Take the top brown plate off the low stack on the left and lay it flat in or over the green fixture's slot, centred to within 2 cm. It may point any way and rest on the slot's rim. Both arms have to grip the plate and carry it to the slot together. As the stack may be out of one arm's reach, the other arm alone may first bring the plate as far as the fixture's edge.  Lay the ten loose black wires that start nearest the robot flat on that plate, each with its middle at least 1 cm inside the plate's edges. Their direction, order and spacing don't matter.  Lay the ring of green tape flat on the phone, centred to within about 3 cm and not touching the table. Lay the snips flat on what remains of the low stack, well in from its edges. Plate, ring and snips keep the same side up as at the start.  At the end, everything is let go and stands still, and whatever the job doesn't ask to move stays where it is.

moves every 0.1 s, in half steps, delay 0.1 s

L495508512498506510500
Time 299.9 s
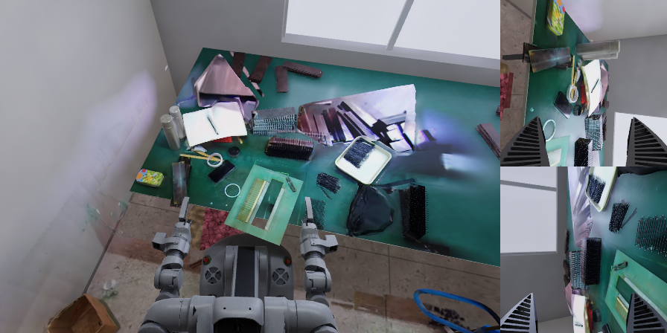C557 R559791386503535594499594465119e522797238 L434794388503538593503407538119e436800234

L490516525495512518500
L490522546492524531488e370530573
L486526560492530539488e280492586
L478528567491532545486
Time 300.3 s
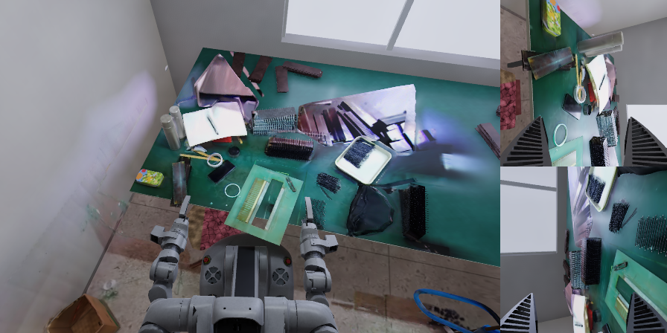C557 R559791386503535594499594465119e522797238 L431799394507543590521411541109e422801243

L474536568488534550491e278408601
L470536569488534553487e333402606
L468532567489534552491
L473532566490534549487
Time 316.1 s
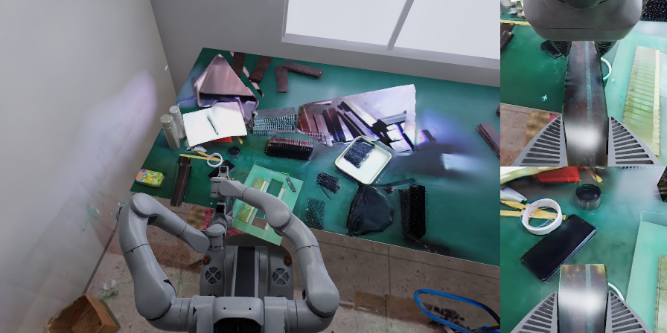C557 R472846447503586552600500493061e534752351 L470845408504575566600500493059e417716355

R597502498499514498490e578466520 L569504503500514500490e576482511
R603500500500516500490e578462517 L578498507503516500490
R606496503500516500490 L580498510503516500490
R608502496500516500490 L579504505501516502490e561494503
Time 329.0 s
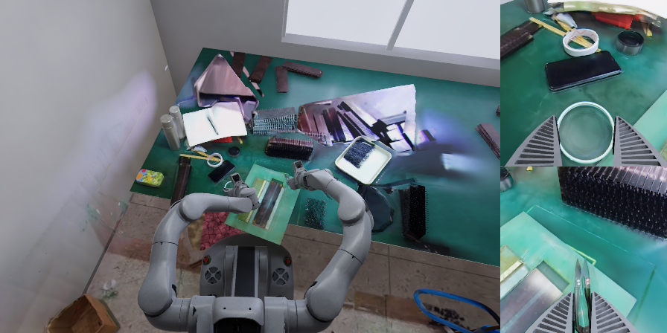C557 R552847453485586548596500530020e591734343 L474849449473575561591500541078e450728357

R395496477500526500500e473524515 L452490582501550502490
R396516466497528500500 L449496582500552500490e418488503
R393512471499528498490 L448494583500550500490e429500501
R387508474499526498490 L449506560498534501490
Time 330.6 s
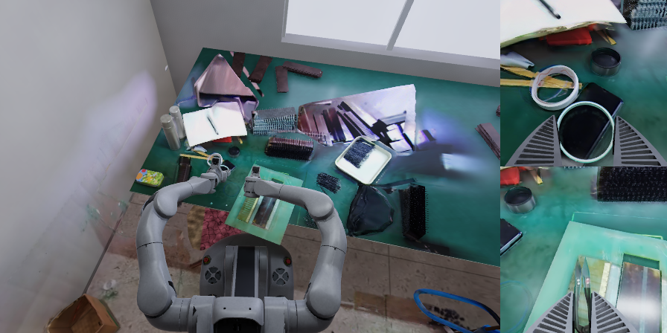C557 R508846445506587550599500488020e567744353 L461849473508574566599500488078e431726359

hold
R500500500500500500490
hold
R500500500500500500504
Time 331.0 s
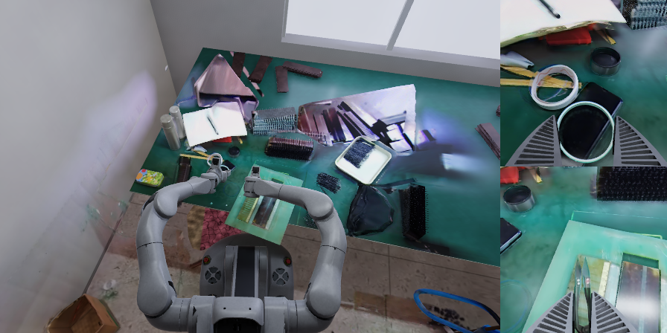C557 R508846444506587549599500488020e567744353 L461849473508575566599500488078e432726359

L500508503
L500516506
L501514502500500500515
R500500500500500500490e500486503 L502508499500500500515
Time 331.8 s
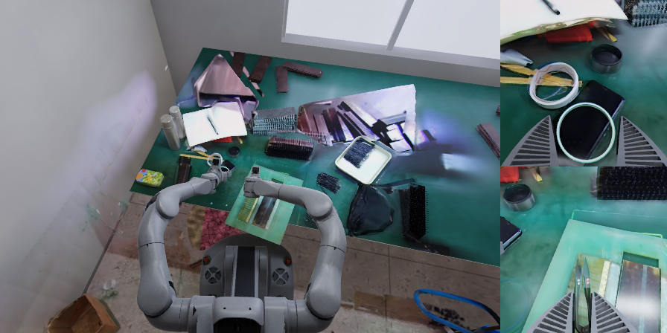C557 R508846444506587549599500488020e566742353 L461851474508575566599500488090e433728359

R479500494
R460502487500500500490
R438504480500500500504 L499474493
R421504476e441494509 L497448484
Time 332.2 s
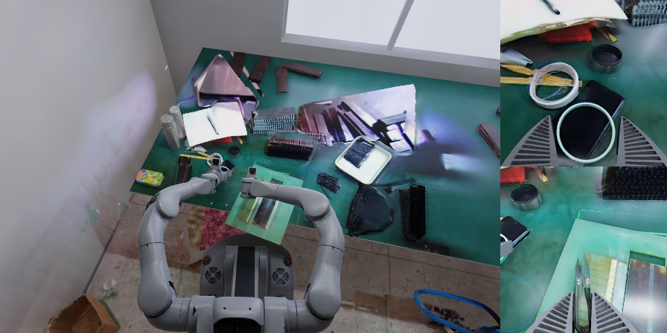C557 R503845443506586550599500488020e563742354 L461851473508575566599500487090e431726359

R414506471e434492510 L456444462497498500488
R416498480 L419456441496498501488
R418500479500500500490 L396470429494498500479e386446464
R415504473500500500504 L393476429493498498485e384458455
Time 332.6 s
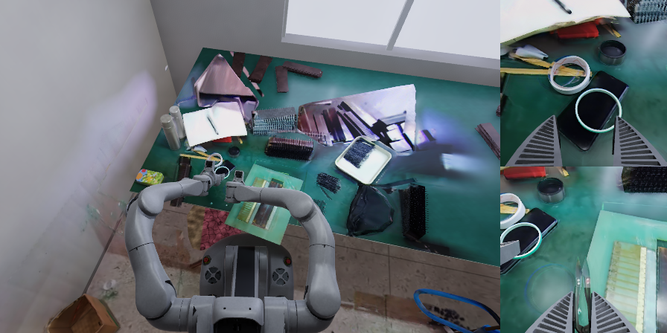C557 R484846438506586550599500488020e549743355 L449843461508577563599500486068e417714354

R417506472 L386488421490496501479
R416508470 L392488422490498501486
R435524477497500500490 L420486442494500500487
R455538481 L440486459496498498493e441488456
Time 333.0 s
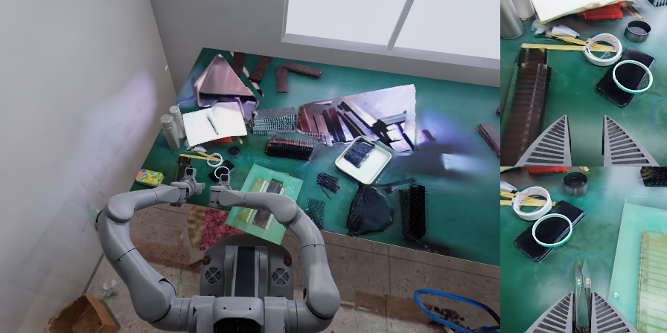C557 R471847435506586550599500488020e539747353 L430842447507581558599500487045e401708347

R477542486497498500504 L470490478e464496473
R491542489 L488496492
R500528494
R500514494500500500490
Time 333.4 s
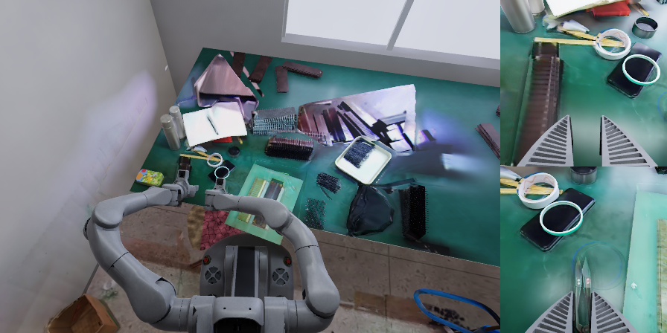C557 R466853433506587550599500488020e533752351 L425841443507582557599499488040e395707342

R502506496
R503504497500500500504
R503504500
R503504500
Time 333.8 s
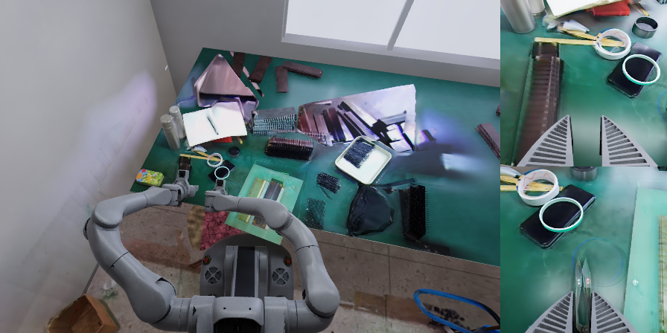C557 R466854433506587550599500488020e533752351 L425841443507582557599499488040e395707342

R502504499499500498490
hold
R500502497500498500504
R500502497
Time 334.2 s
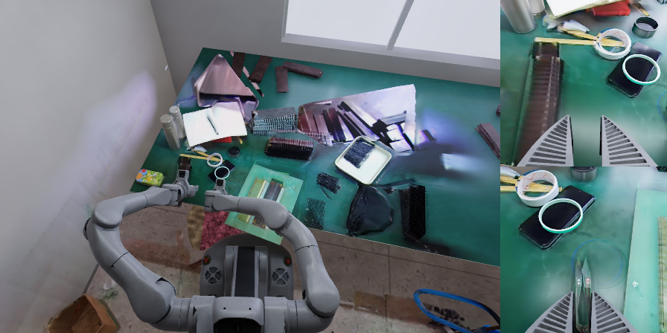C557 R466854433506587550599500488020e533753351 L425841443507582557599499488040e395707342

hold
R501496504500502500490
R500496503
R499500498500500500504
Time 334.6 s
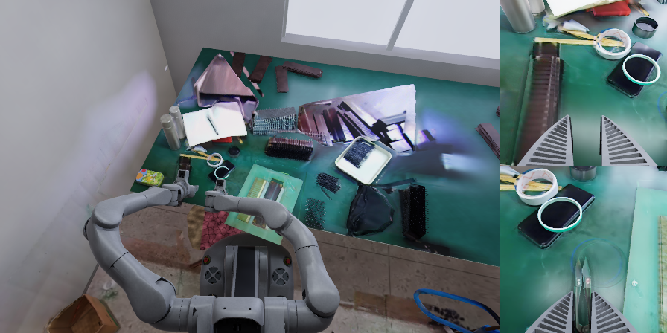C557 R467854433506587550599500488020e533753351 L425841443507582557599499488040e395707342

hold
hold
R501498502500500500490
hold
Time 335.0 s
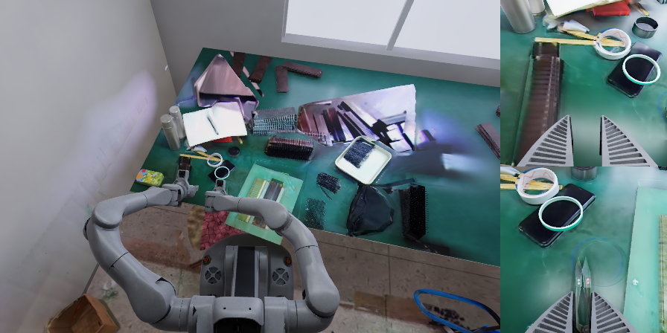C557 R466854433506587550599500488020e533753351 L425841443507582557599499488040e395707342

R500500500500500500504
hold
hold
R500500500500500500520
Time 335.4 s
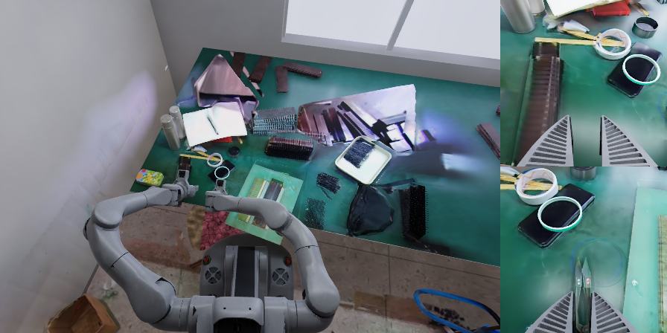C557 R467854433506587550599500488020e533753351 L425841443507582557599499488040e395707342

R500500500500500500520
R500500500500500500513
hold
hold
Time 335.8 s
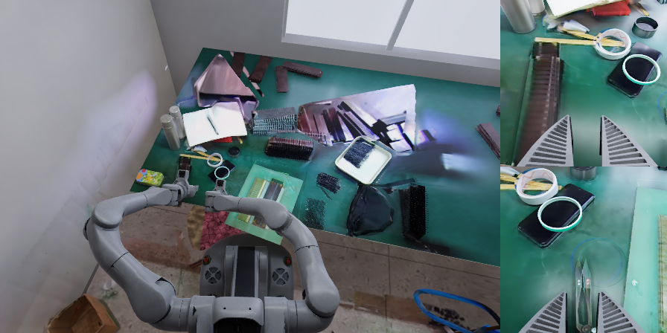C557 R467854433506587550599500488039e533752351 L425841443507582557599499488040e395707342

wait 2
R500474500
R500448500
R540452489494502502507
R585470476490502504507
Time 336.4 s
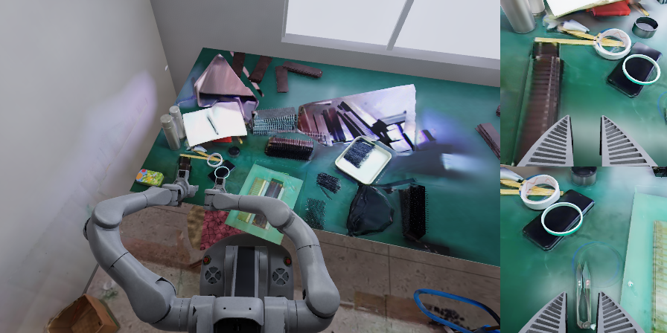C557 R468849431506587548599500489041e537749352 L425841443507582557599499488040e395707342

R618486471487506503512
R628496468486506502509
R636502467486506502512 L516504494
R634504462484506503509 L533506490
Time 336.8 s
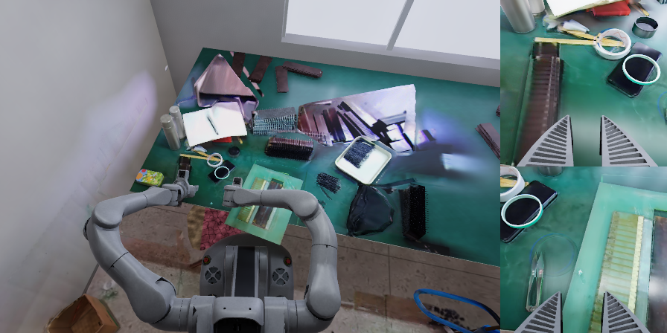C557 R493847423505592539599500486056e561739354 L425841442507582556599500488040e395707342

R633504461484506503513e608460475 L556506485
R630504461484504503509e601462467 L568508481
R626500465486504505512 L571510478
R627502461486506505509 L572510477
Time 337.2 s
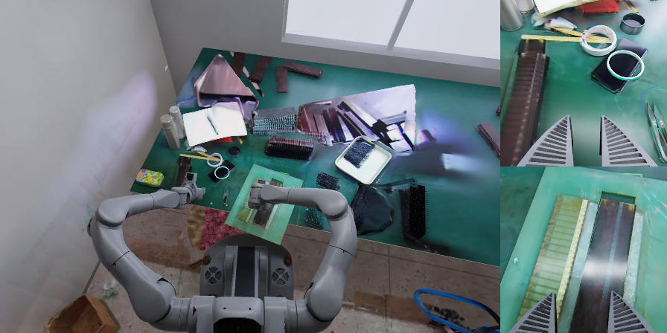C557 R519848415504596528599500483072e581733348 L437842439507582557599500488040e398708345

R629504459484506503513 L572510477
R627504461484504503509 L572512477e517520517
R627504461484504503512 L572512477e519524518
R629502462484506503509 L569518472
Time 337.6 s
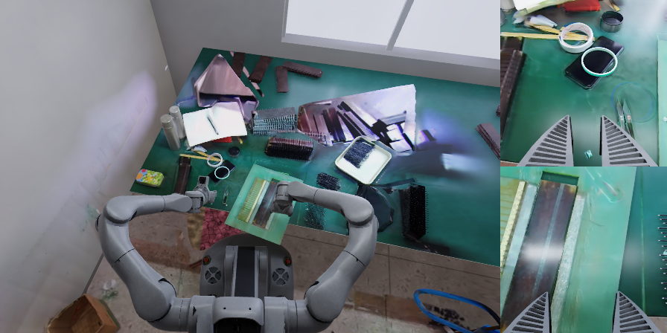C557 R544850405503599516598500481087e597731338 L451843435507582557599500488040e402710348

R629502462486506505513 L570516474
R629504462486506505509 L571514475
R625504460484506503512 L552524481
R620504461486504502508 L534534487
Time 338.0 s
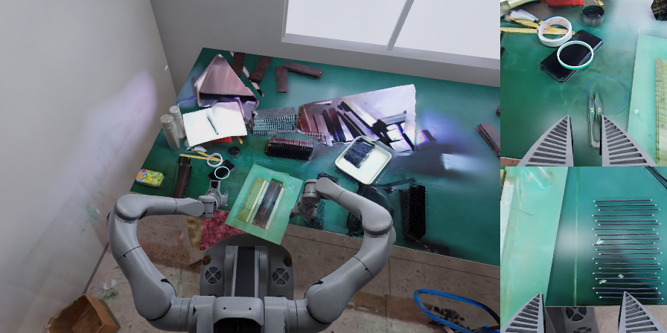C557 R567851398501600506598500478100e605731330 L463845431507582557599500488040e407713351

R583522473491502502506 L515522492
R547538483494502502500 L506508498
R519532486
R509516489
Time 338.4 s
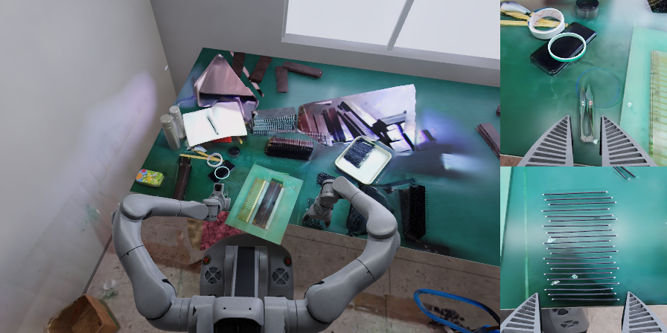C557 R581854394500600501597500476107e608733327 L466849429507582556599500488040e410715353

R502506493
R500506494
R500506494
R500504494
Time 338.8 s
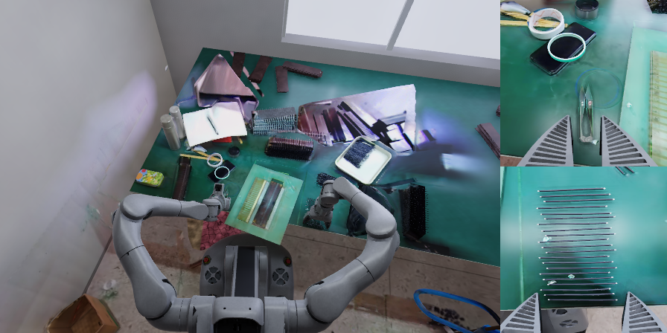C557 R582855394500600500597500476107e607733327 L466849429507582557599500488040e410715353

R502504496
R502502496
hold
hold
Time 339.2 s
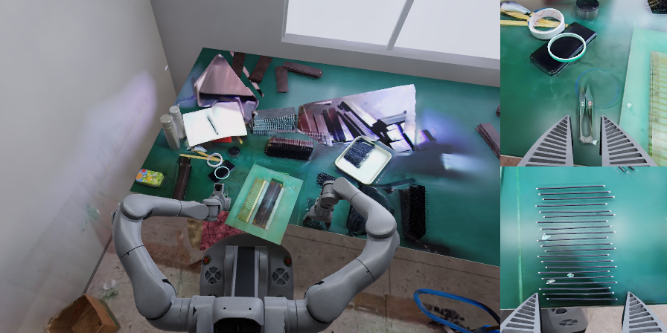C557 R582856393500600500597500476107e607734327 L466849429507582557599500488040e410716353

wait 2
R497506505 L503508516
R494512511 L506518532501496502500
R494510508 L506528519
R495506507 L503534503
R495502507 L500520500
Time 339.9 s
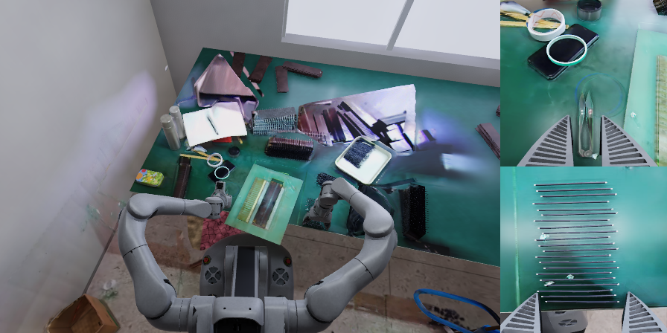C557 R582858393500600499597500477107e606734328 L467852434506582557600500490040e414718355

R497504508 L502508499
R497504508
R497502508
R500500500500500500500
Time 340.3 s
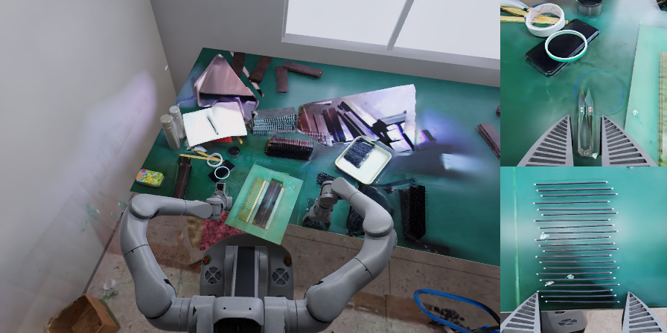C557 R582858393500600499597500477107e606734328 L467854434505582557600500490040e414720355

hold
R502490499
R503480497
R503474500
R500482503
R500492503
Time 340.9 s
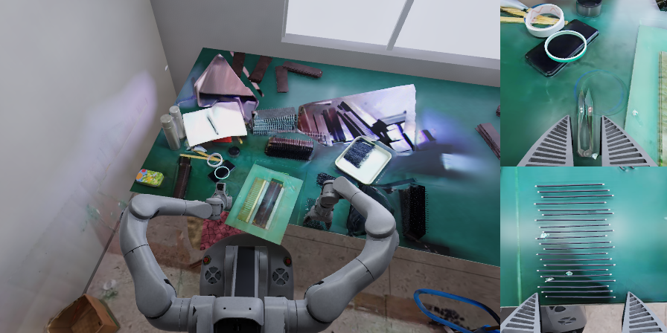C557 R582855393500600499597500477108e607733328 L467854434506582557599500490040e414720355

R498498501
R498500501
R498502501
R498504501
R500504503
R501506502
R498506501
R500504503
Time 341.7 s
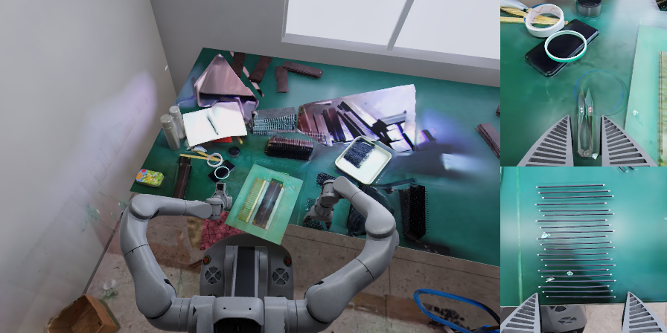C557 R582855393500600498597500477108e607733328 L467854434506582557599500490040e414720355

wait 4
R500502503
R500504503
R498504501
R500504500
